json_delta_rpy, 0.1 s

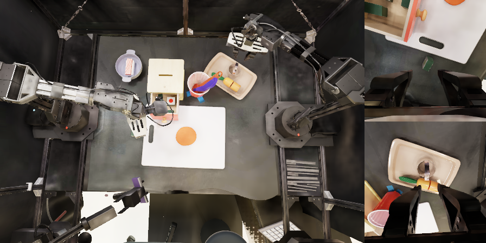R 248 -237 146, -1 1 -100, -24 -97 0, 29. L -39 162 143, -7 1 -100, -95 -31 6, 44. Camera -201 -18 1019, 20 1 -98, 3 -100 -1

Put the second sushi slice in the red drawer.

{"left": {"position": {"x": -3.4, "y": 4.4, "z": -10.6}, "rotation": {"roll": 0.0, "pitch": -0.6, "yaw": -3.2}, "grip": 0.74}}
